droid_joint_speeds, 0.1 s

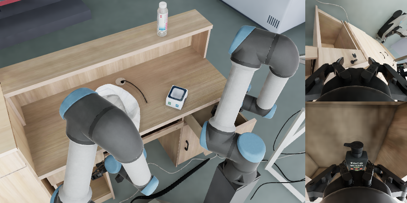R joints -236 -63 142 -148 -76 31, 314 -451 -84, 0 42 -91, -100 0 0, 59. L joints -247 -67 147 -130 -52 68, 337 265 -27, 38 70 -60, -60 68 42, 85. Camera -332 300 1202, 57 -31 -76, -47 -88 0

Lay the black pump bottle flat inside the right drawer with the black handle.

[0.00, 0.11, 0.00, -0.11, 0.00, 0.00, 0.60, 0.00, 0.00, 0.00, 0.00, 0.00, 0.00, 0.00]
